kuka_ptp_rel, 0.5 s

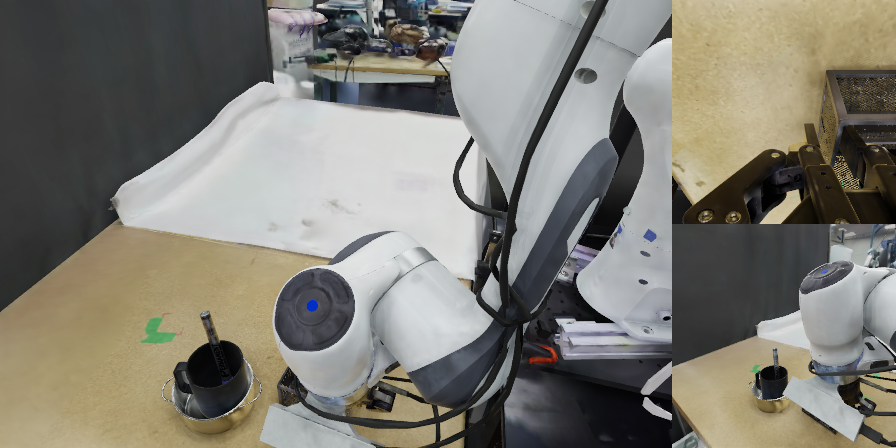R joints 51 36 -12 -126 -13 147 146, 400 257 50, -2 -34 -94, 100 -8 1, 24. Camera 324 585 622, 23 -77 -59, -96 -29 0

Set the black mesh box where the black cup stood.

PTP_REL {A1 0.40, A2 0.19, A3 -0.41, A4 0.16, A5 0.87, A6 0.19, A7 -0.73}
GRIP(39.9)
